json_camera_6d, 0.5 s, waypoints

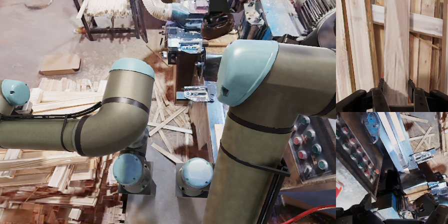R 317 -120 461, 21 0 98, -91 -37 20, 88. L -576 56 790, 2 46 89, 9 88 -46, 42. Camera 976, -1 -46 -89
{"right": {"position": [0.317, -0.120, 0.461], "rotation": [-0.357, 0.931, 0.079, -0.909, -0.366, 0.200], "gripper": 0.088}, "left": {"position": [-0.576, 0.056, 0.790], "rotation": [0.995, -0.091, 0.029, 0.094, 0.882, -0.462], "gripper": 0.042}}

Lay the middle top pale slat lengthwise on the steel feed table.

{"right": {"position": [0.318, -0.120, 0.461], "rotation": [-0.358, 0.930, 0.080, -0.909, -0.367, 0.199], "gripper": 0.088}, "left": {"position": [-0.437, -0.070, 0.853], "rotation": [0.985, 0.149, -0.092, -0.175, 0.874, -0.453], "gripper": 0.002}}
